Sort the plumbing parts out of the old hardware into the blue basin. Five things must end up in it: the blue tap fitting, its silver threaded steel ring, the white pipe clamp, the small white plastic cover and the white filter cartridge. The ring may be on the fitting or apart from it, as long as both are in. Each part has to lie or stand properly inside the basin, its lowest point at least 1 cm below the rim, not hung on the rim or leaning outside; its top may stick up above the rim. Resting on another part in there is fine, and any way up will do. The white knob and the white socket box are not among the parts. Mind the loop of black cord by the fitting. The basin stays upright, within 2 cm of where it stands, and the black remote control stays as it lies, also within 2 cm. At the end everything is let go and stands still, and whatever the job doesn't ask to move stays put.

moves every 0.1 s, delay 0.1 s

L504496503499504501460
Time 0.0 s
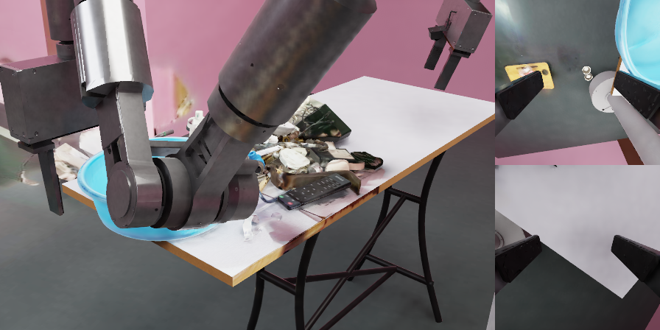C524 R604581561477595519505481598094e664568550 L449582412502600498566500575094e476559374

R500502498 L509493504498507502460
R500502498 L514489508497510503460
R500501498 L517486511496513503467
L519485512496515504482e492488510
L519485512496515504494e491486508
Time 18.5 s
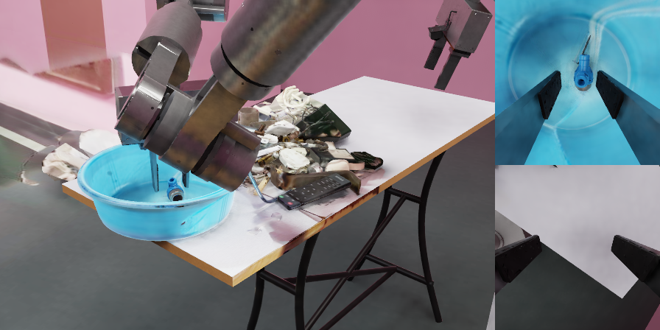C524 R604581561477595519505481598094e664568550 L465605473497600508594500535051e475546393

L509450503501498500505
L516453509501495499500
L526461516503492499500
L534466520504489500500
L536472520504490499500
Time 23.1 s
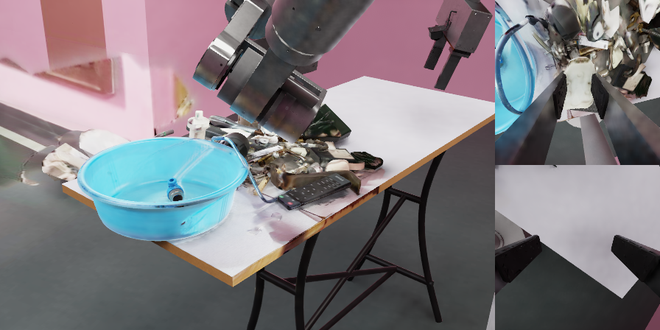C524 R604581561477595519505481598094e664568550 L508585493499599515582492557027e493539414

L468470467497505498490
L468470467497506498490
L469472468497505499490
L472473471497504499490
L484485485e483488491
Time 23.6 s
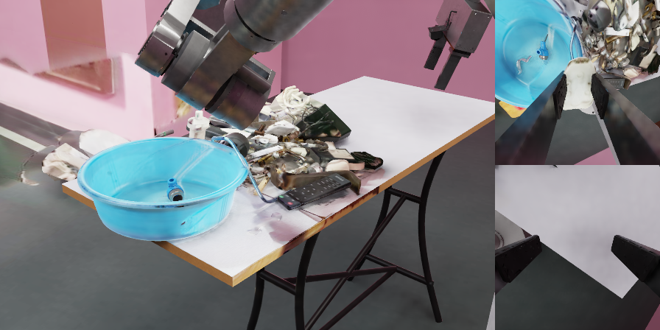C524 R604581561477595519505481598094e664568550 L491569476504600509587492549027e479533407

L495496496e492494495
hold
hold
hold
L495511497500501499490e497506493
L482540487498504498490e492520478
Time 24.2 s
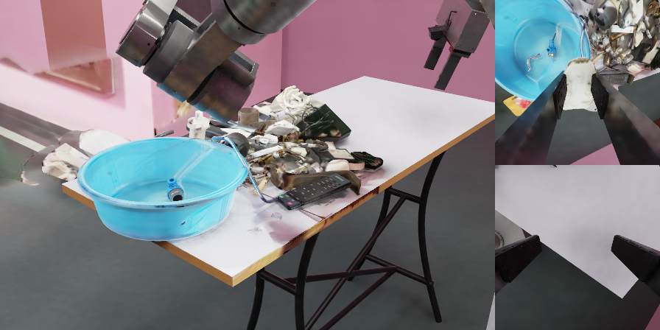C524 R604581561477595519505481598094e664568550 L488567473505600508588492547027e474532403

L468571473496507498490e487533460
L463585462495507498490e486537450
L467579458495507498490e490532452
L479553468497505499490e494521467
L491522485e498509486
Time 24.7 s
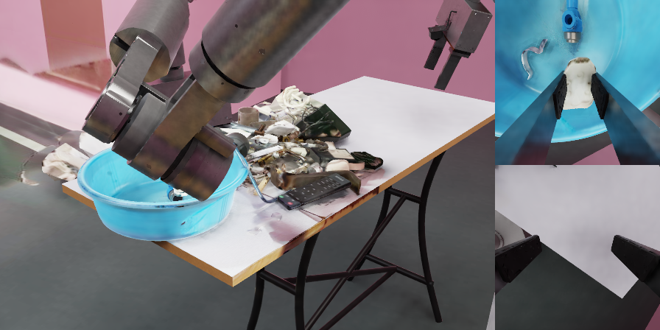C524 R604581561477595519505481598094e664568550 L473602457509600501593491536027e469545385

L499503497
hold
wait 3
L500504500
L500509501
L500508500
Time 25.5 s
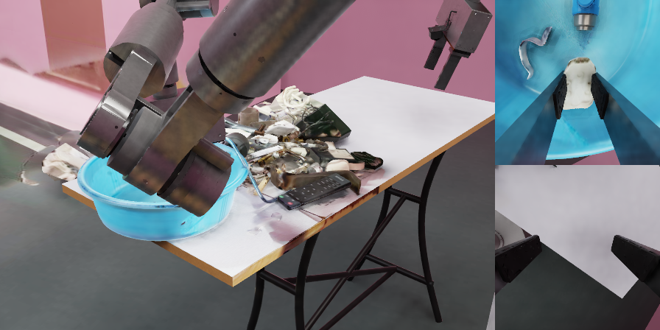C524 R604581561477595519505481598094e664568550 L472606456509600500593492535027e469547381

L500506500
L500503500499500499529
L500501500499500499529
L500500500500500500520
hold
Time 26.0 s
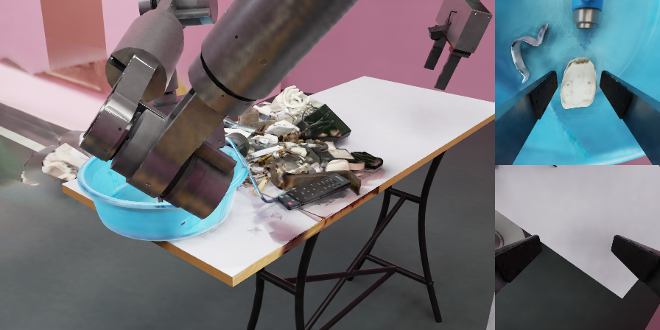C524 R604581561477595519505481598094e664568550 L472609456510600500593491535056e469548381

L499485502
L499471505
L499465518507500504516
L500464529513500507516
L501467537515500508500
